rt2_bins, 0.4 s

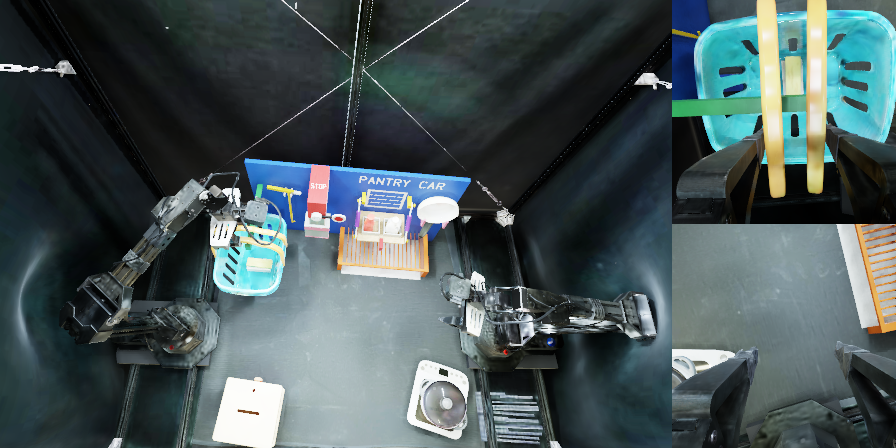R 34 -260 244, 14 55 -83, 97 -26 -1, 60. L 195 275 310, -1 -26 -97, -100 7 -1, 45. Camera -231 66 1244, 45 -4 -89, 1 -100 5

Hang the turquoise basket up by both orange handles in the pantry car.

0 128 128 128 128 128 128 6 139 127 125 128 128 128 255
